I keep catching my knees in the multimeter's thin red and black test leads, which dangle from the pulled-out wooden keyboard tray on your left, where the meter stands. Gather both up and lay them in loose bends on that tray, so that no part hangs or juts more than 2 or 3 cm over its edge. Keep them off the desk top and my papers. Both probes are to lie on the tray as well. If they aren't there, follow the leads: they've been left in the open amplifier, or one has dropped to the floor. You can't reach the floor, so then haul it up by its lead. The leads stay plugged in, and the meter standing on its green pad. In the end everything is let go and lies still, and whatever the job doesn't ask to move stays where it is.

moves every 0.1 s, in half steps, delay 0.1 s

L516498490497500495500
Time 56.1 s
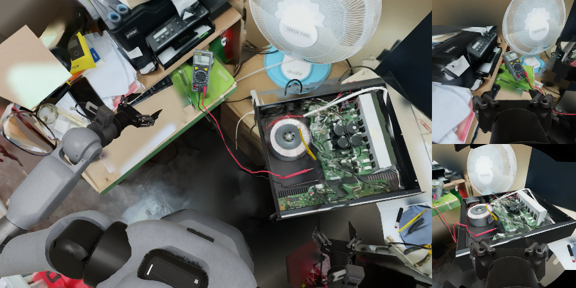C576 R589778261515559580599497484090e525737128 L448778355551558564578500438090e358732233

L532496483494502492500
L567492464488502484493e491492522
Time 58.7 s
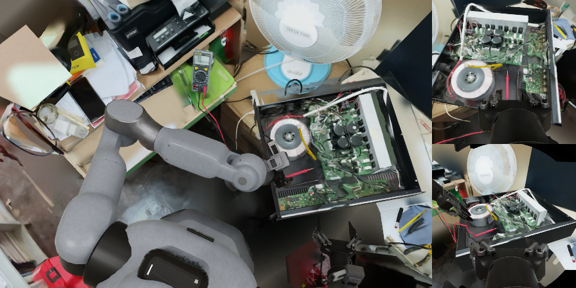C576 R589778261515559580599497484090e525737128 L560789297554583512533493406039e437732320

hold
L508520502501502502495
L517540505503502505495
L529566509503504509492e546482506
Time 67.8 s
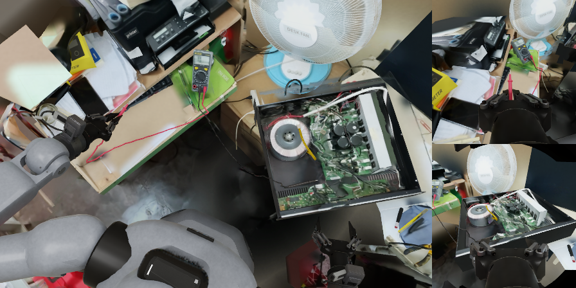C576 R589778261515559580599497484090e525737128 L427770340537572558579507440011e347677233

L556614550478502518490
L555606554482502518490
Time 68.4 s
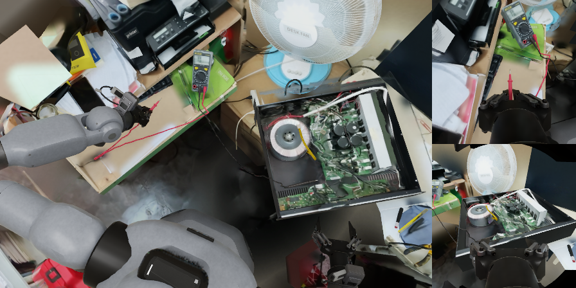C576 R589778261515559580599497484090e525737128 L444799355525587543577509437011e356690284

L522560532494498507490
L517554532496498507490
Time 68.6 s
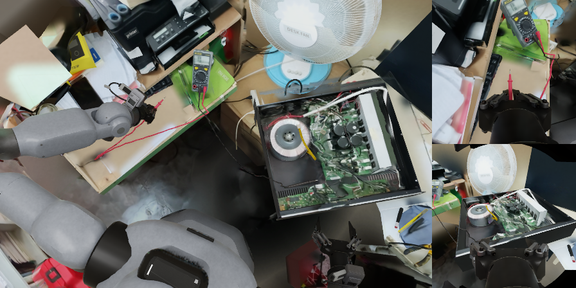C576 R589778261515559580599497484090e525737128 L446805358523588541577509437011e360693292

L517550528494498507490e538534547
L507530517496498505516e520524523
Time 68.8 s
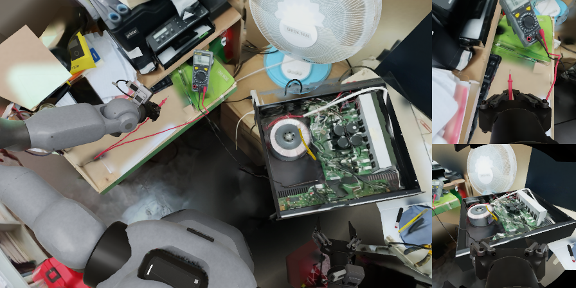C576 R589778261515559580599497484090e525737128 L449810361521589540578510438011e364695297

L500512506499500502516
L497504497499500502514
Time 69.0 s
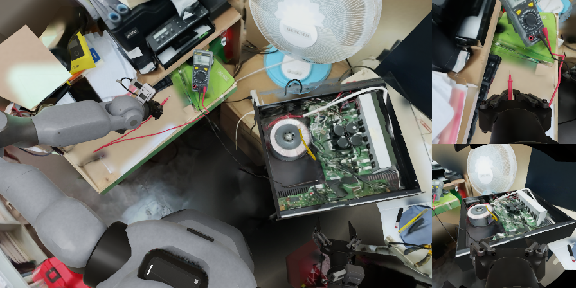C576 R589778261515559580599497484090e525737128 L450812363520590539578510438017e366697299

L497504497499500502505
L499504498
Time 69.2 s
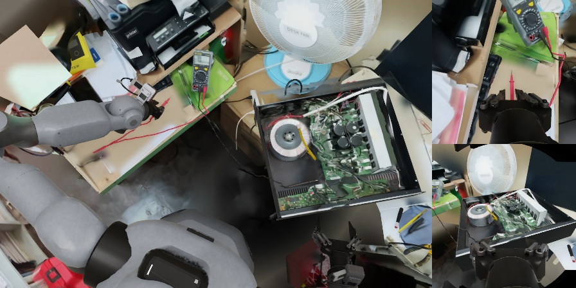C576 R589778261515559580599497484090e525737128 L449812363519590539578510438025e366698299

L501502496
L501502498
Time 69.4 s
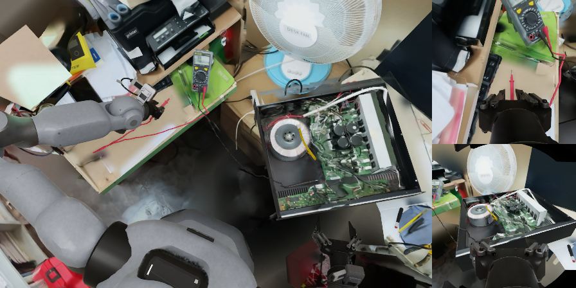C576 R589778261515559580599497484090e525737128 L449813363519590539578511438026e366698299

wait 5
L499474498501500498500
L497450495503502497500
L509426490506502493500
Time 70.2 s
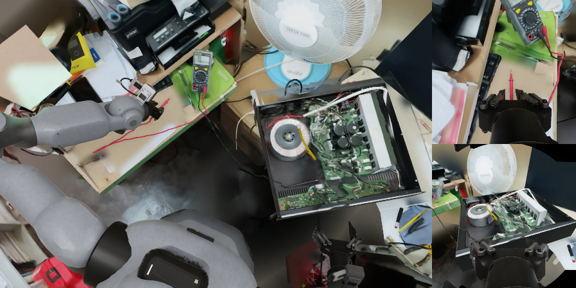C576 R589778261515559580599497484090e525737128 L449810362519590539577510438026e365697298

L520420481506504493500
L555424462505508489500
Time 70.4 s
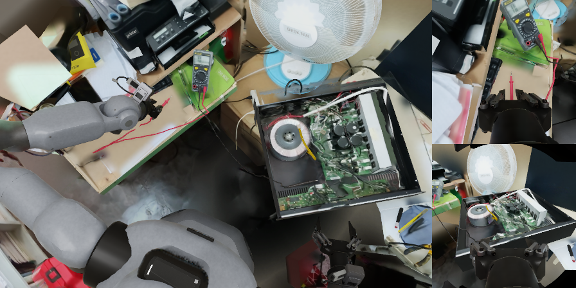C576 R589778261515559580599497484090e525737128 L449803361521589541577510437026e362695295

L584432448504512487500
L603438435502518486500
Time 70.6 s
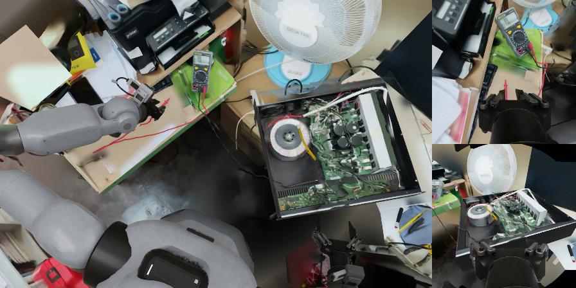C576 R589778261515559580599497484090e525737128 L458794355527587541575508434026e361693293

L607440436500520487500
L610448433500520487500
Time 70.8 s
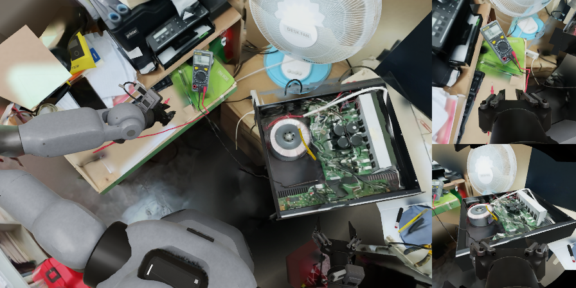C576 R589778261515559580599497484090e525737128 L465790350532586540572505431026e362694294

L612452433500520487500
L611462429497520489500
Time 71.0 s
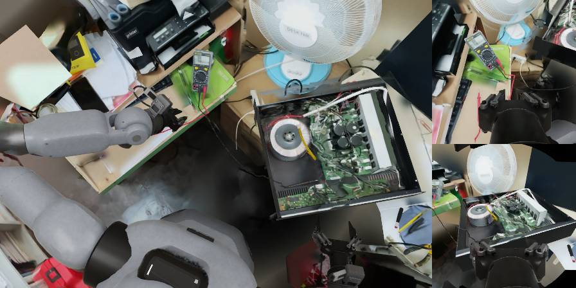C576 R589778261515559580599497484090e525737128 L476785343538585537567502426026e364694297

L612464431499522489500
L613468429498522491500
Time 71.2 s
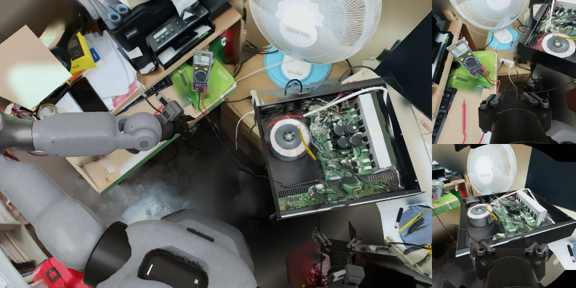C576 R589778261515559580599497484090e525737128 L487782336544584533562499422026e368696302

L613470429497522491500
L614470432497522491500
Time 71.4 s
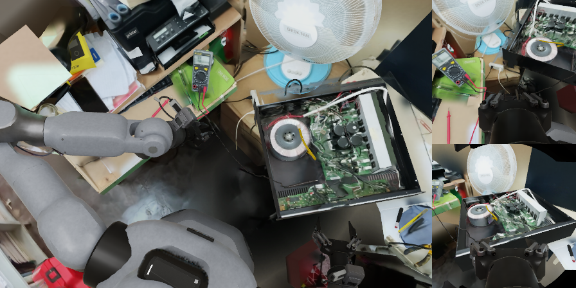C576 R589778261515559580599497484090e525737128 L499779329548583528556496417026e375697308

L610472433498520491500
L612474433498520491500
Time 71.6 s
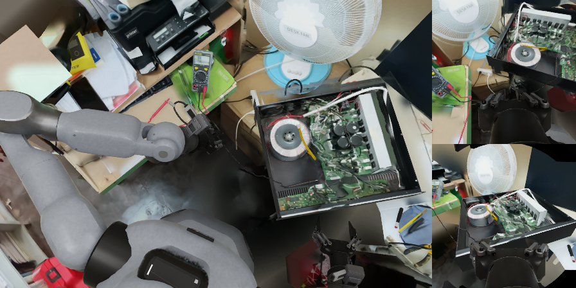C576 R589778261515559580599497484090e525737128 L510777321553582523549493413026e383699315

L610476433498520493500
L611490437500520494500
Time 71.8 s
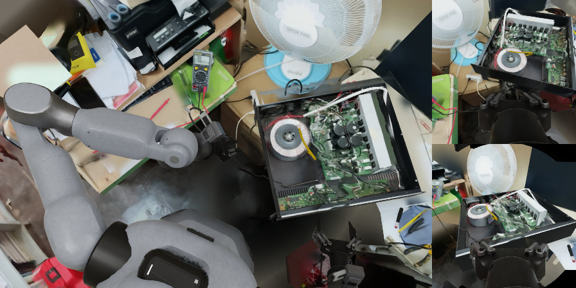C576 R589778261515559580599497484090e525737128 L521774314556580518542491410026e392701320

L613504438499520496500
L606532440498516499505
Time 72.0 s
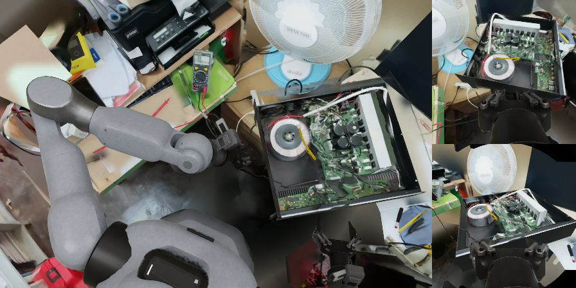C576 R589778261515559580599497484090e525737128 L533773307559579514535490407026e404704325

L603552443498514501505
L593566448499514504506e621516513
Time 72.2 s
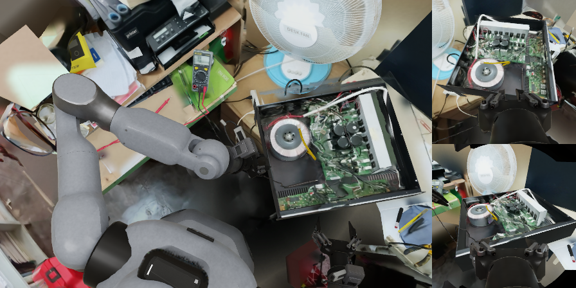C576 R589778261515559580599497484090e525737128 L544777301560579510529489405028e416707328

L585570454499512504500e615508507
L563556471501510504500
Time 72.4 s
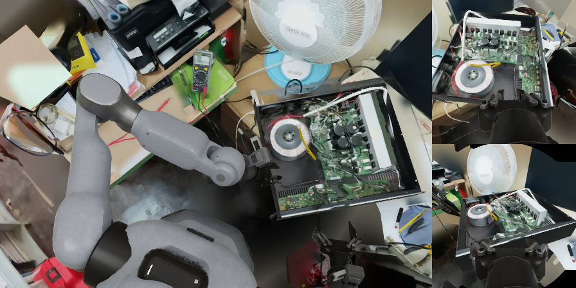C576 R589778261515559580599497484090e525737128 L553783294560580506525489404032e428709329

L546544480501506504500
L525522495
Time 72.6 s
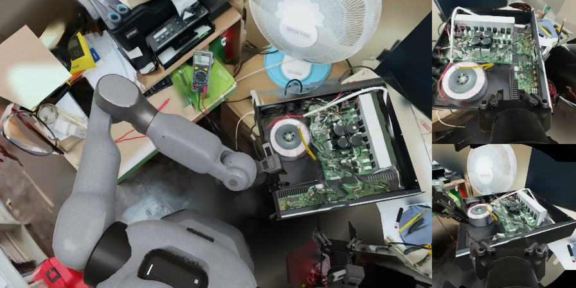C576 R589778261515559580599497484090e525737128 L559789291559581504522489403033e436710329

L509508498e512490502
Le501486502
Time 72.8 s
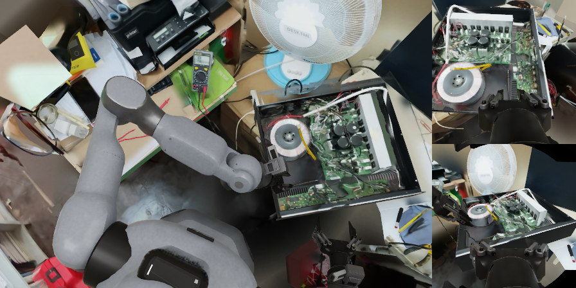C576 R589778261515559580599497484090e525737128 L561790291558581504521489403033e440711328

hold
hold
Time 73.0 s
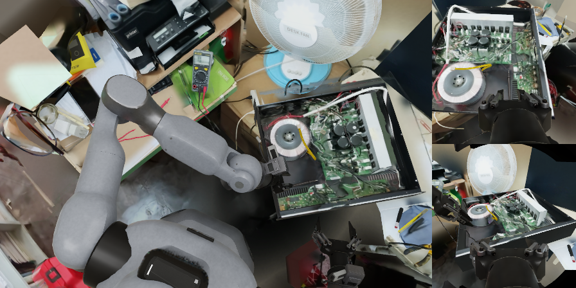C576 R589778261515559580599497484090e525737128 L561791291558581504521490403033e440710329

hold
L510518501499502502500
L520536502499502504500
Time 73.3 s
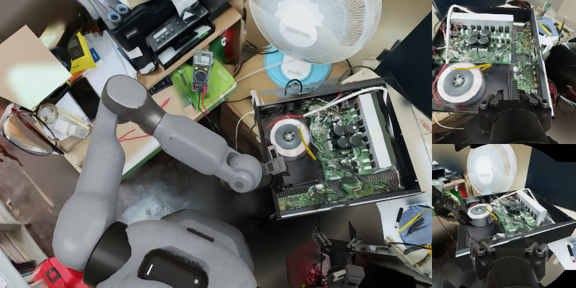C576 R589778261515559580599497484090e525737128 L562791291558581504521489403033e441710328

L532560505498500508494
L538576505499500510493e565510486
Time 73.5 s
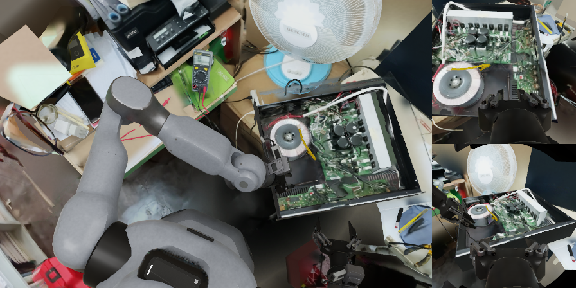C576 R589778261515559580599497484090e525737128 L565795291557582503520489403032e444711328

L538572507499500510492e565506486
L533562508500502508495
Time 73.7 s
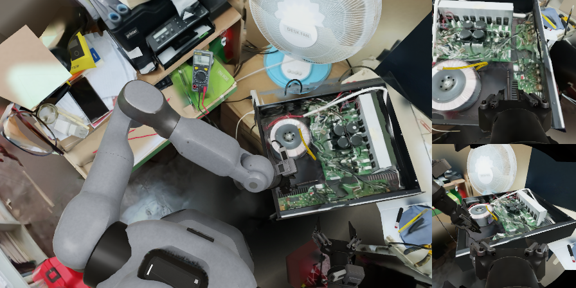C576 R589778261515559580599497484090e525737128 L569802290554584502520489403027e450712326

L526552510
L522548504
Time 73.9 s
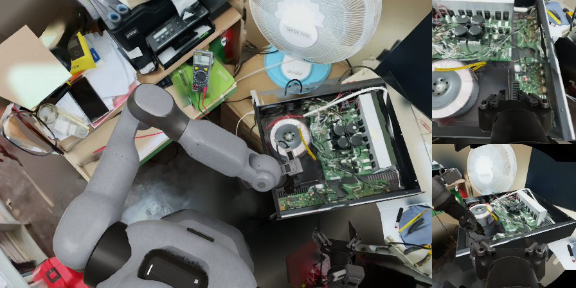C576 R589778261515559580599497484090e525737128 L572808291552585501520489403024e455714325

L520542504
L520538502
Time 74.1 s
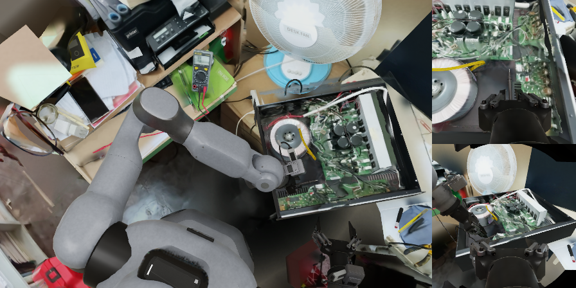C576 R589778261515559580599497484090e525737128 L575813291552585501520489403024e458716323

L511524503499498502477
L504510501499498502477
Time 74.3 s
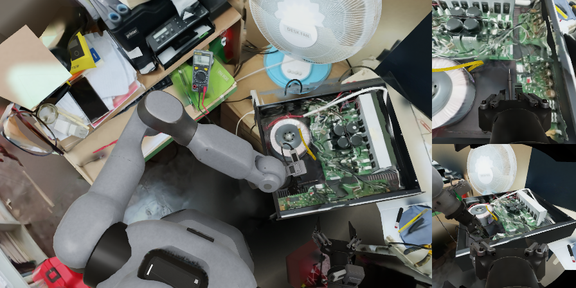C576 R589778261515559580599497484090e525737128 L576816291552586501520489403019e460717322

L499502502500500500486
L500500500500500500491
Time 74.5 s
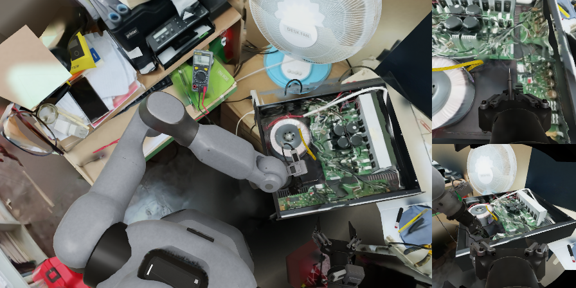C576 R589778261515559580599497484090e525737128 L576816291551586501520489403011e460718322

L500500500500500500491
L500500500500500500491
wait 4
L496476501499500496491
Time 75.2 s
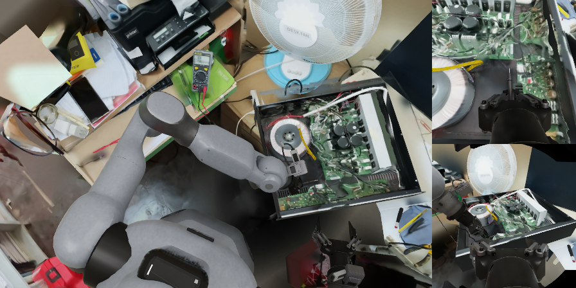C576 R589778261515559580599497484090e525737128 L576816291551586501520489403011e460718322

L491452502498498491491
L487414502498498487491
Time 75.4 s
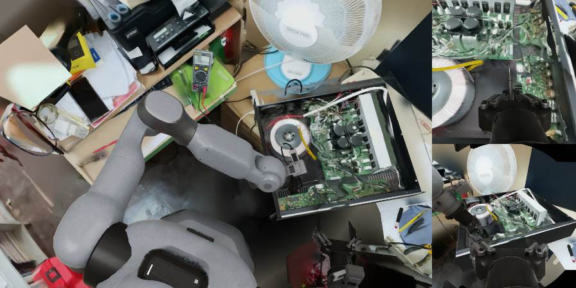C576 R589778261515559580599497484090e525737128 L576814292553585501521488403011e458717323

L482392497496500484491
L479380500497500482491
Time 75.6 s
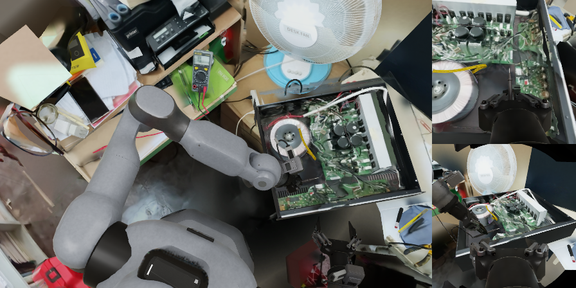C576 R589778261515559580599497484090e525737128 L574805292557582501521486403011e453714325

L473382500497500482491
L460384509497498482491
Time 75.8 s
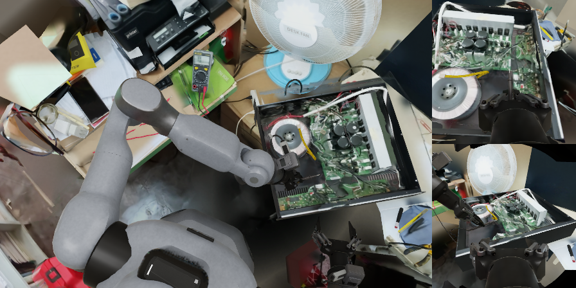C576 R589778261515559580599497484090e525737128 L571793292561579500520484403011e446710328

L447384516497498482491
L431388527498496480491
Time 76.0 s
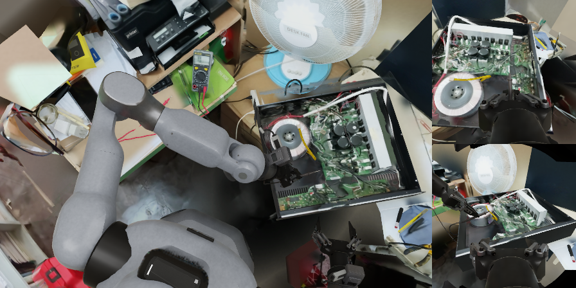C576 R589778261515559580599497484090e525737128 L567782294566575500520482404011e437705330

L419392532498496480491
L409398539499494481491
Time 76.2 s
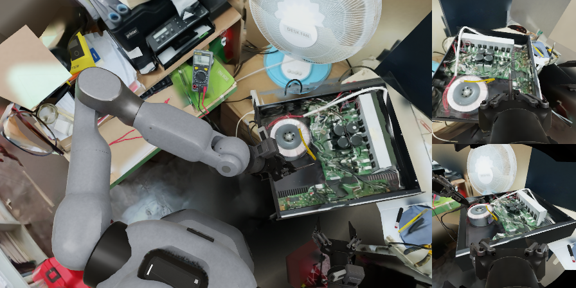C576 R589778261515559580599497484090e525737128 L559771298571571500521479405011e424701330

L411396540500494479491
L409398539500494479491
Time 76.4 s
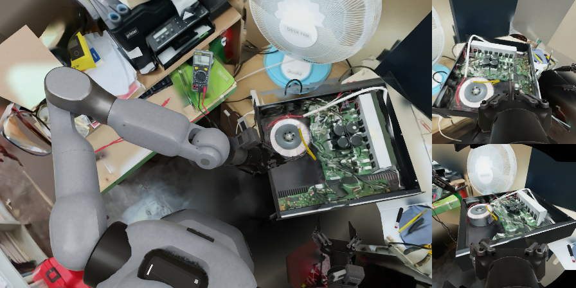C576 R589778261515559580599497484090e525737128 L550761302575566502522477405011e408697327

L408398543502492480491
L408400543504490480491
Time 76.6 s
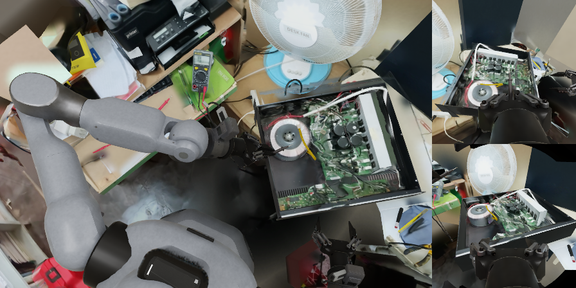C576 R589778261515559580599497484090e525737128 L540751307580560504523475406011e393694321

L408402541504490480491e367486400
L406402543504488480491e378490386
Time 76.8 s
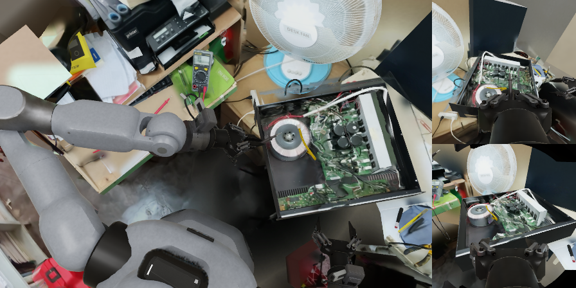C576 R589778261515559580599497484090e525737128 L531741312584554507524475406011e378691312

L405404545506488481491
L402406542507488483491
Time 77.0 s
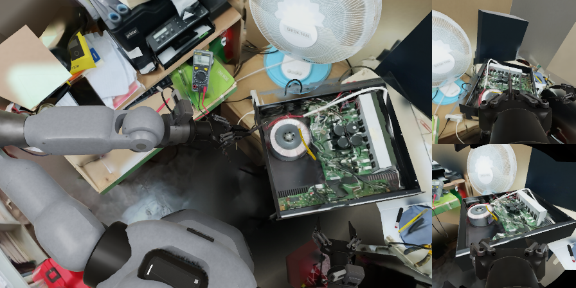C576 R589778261515559580599497484090e525737128 L521732316587548511527474407011e366690300

L399406543507484483491
L396408540508484481491
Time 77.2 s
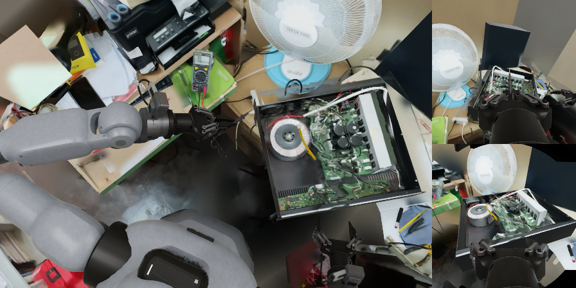C576 R589778261515559580599497484090e525737128 L511722321589543516529474408011e357689286

L395412535510484482491
L391416536511480484491
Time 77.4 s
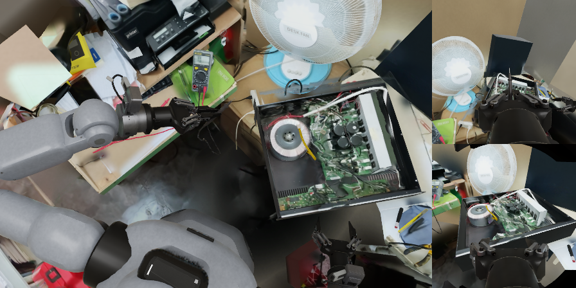C576 R589778261515559580599497484090e525737128 L500713324591536522533474409011e350689270

L388418533511480484491e478480343
L384420530511478484491e491472341
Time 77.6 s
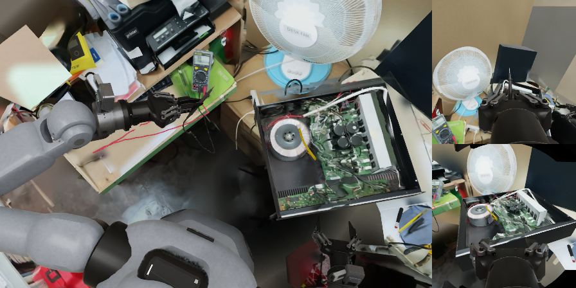C576 R589778261515559580599497484090e525737128 L489705328591530529537475411011e346689254

L380430531512476487491
L377430526513476485491
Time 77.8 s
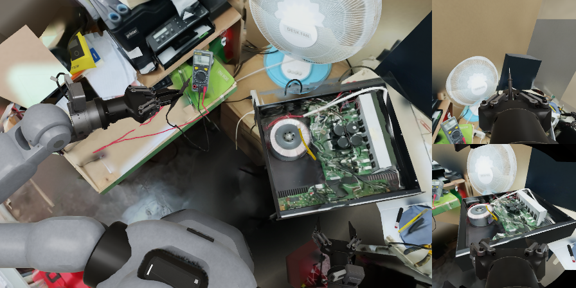C576 R589778261515559580599497484090e525737128 L477697331590524537543476413011e346687239

L374430525513474485491
L372432522514474488491e535494377
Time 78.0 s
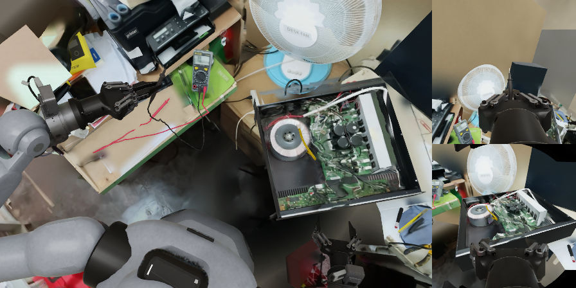C576 R589778261515559580599497484090e525737128 L465690333587517546549478416011e348687224

L373432518514474488491e539490391
L371436518514472489491
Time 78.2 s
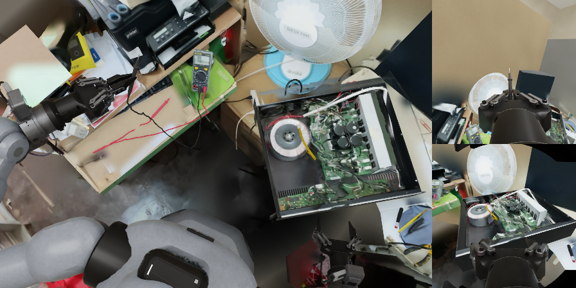C576 R589778261515559580599497484090e525737128 L452683335583511554555479419011e351687213

L372434516514472488491
L370430515514474488491
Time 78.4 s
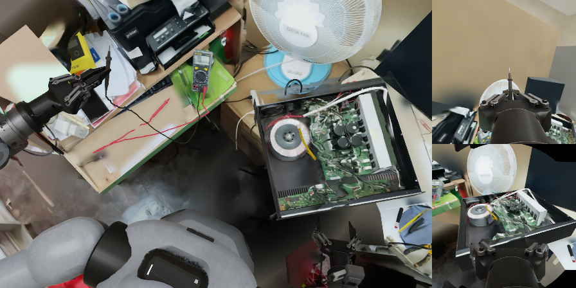C576 R589778261515559580599497484090e525737128 L439677337578505562562481424011e355688204

L369432513516474488491
L378438511516476490491e527506460
